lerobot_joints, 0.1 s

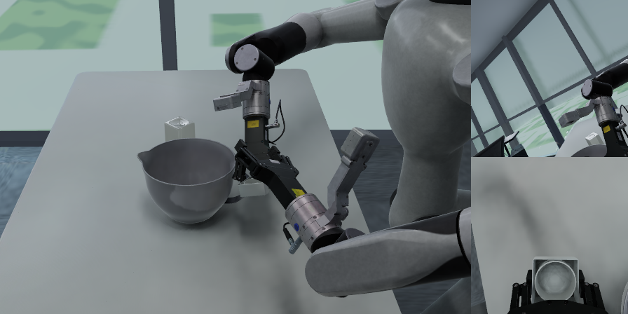R joints 55 50 -66 -112 78 57 11, 343 0 148, 3 68 -73, 86 -39 -32, 57. L joints -62 85 99 -111 -43 -56 -10, 355 155 308, 40 -89 22, -77 -46 -44, 68. Camera 437 1034 806, -4 -87 -50, -100 5 0
{"right_j1.pos": 55.2, "right_j2.pos": 50.1, "right_j3.pos": -65.6, "right_j4.pos": -112.4, "right_j5.pos": 78.1, "right_j6.pos": 56.6, "right_j7.pos": 10.7, "right_grip.pos": 82, "left_j1.pos": -62.4, "left_j2.pos": 84.7, "left_j3.pos": 99.1, "left_j4.pos": -110.7, "left_j5.pos": -42.8, "left_j6.pos": -55.5, "left_j7.pos": -10.2, "left_grip.pos": 98}

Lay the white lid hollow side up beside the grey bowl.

{"right_j1.pos": 52.1, "right_j2.pos": 43.2, "right_j3.pos": -70.6, "right_j4.pos": -114.8, "right_j5.pos": 74.4, "right_j6.pos": 60.7, "right_j7.pos": -6.0, "right_grip.pos": 24, "left_j1.pos": -62.4, "left_j2.pos": 84.7, "left_j3.pos": 99.1, "left_j4.pos": -110.7, "left_j5.pos": -42.8, "left_j6.pos": -55.5, "left_j7.pos": -10.2, "left_grip.pos": 100}
